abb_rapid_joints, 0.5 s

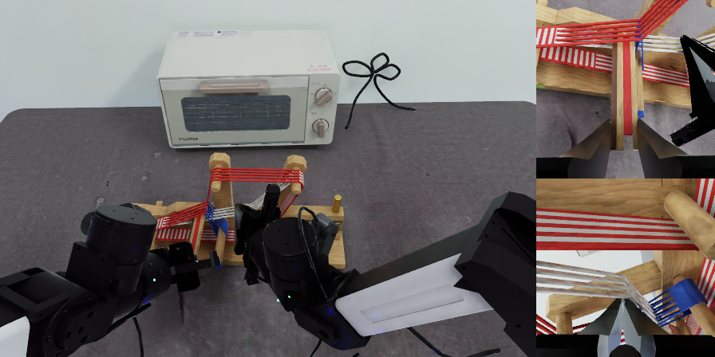R joints 50 118 57 53 23 110, 406 61 124, 90 42 -14, -25 23 -94, 0. L joints -29 72 39 -8 -3 -32, 316 137 110, 68 -32 -66, -7 -92 37, 21. Camera -38 32 606, 73 -3 -69, -3 -100 0
T_ROB_R: MoveAbsJ [49.7,117.7,56.9,52.6,23.5,110.4], vmax, fine, tool0;
T_ROB_R: g_MoveTo 0.0;
T_ROB_L: MoveAbsJ [-28.8,71.5,38.5,-7.8,-3.4,-31.5], vmax, fine, tool0;
T_ROB_L: g_MoveTo 21.1;

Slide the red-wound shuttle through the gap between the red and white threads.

T_ROB_L: MoveAbsJ [-26.2,77.1,42.6,-6.0,-1.5,-29.8], vmax, fine, tool0;
T_ROB_L: g_MoveTo 9.3;
